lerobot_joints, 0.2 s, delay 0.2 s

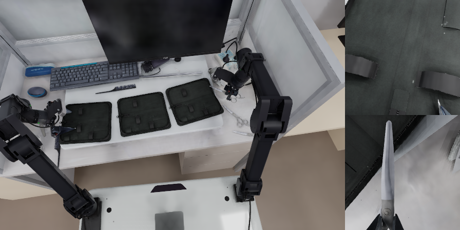R joints -5 117 102 -68 -12 -63, 425 -312 107, 12 19 -97, 84 -54 -1, 12. L joints 33 125 96 -76 41 115, 367 413 73, 18 -65 -74, -97 -26 0, 88. Camera -82 -22 917, 46 -3 -89, -9 -100 -1
{"right_j1.pos": -5.3, "right_j2.pos": 117.3, "right_j3.pos": 102.3, "right_j4.pos": -67.6, "right_j5.pos": -11.8, "right_j6.pos": -62.8, "right_grip.pos": 14, "left_j1.pos": 33.5, "left_j2.pos": 125.0, "left_j3.pos": 96.1, "left_j4.pos": -75.7, "left_j5.pos": 41.4, "left_j6.pos": 115.1, "left_grip.pos": 100}

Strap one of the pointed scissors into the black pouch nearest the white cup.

{"right_j1.pos": 1.4, "right_j2.pos": 119.3, "right_j3.pos": 105.4, "right_j4.pos": -72.0, "right_j5.pos": -13.2, "right_j6.pos": -75.1, "right_grip.pos": 6, "left_j1.pos": 33.0, "left_j2.pos": 125.9, "left_j3.pos": 95.4, "left_j4.pos": -73.5, "left_j5.pos": 39.0, "left_j6.pos": 114.2, "left_grip.pos": 100}
